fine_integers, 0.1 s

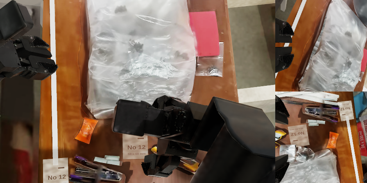R 337 -27 47, 5 35 -94, 100 -4 4, 66. L 474 190 55, 30 -47 -83, -86 -51 -2, 9. Camera 187 -21 917, 27 3 -96, 11 -99 0
33705,-2698,4688,-20781,-20144,-4178,6624,47388,19040,5507,24040,-13767,7434,857

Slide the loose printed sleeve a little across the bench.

33396,-2057,4441,-20416,-20578,-3767,6642,47425,19048,5245,23861,-14051,7220,0
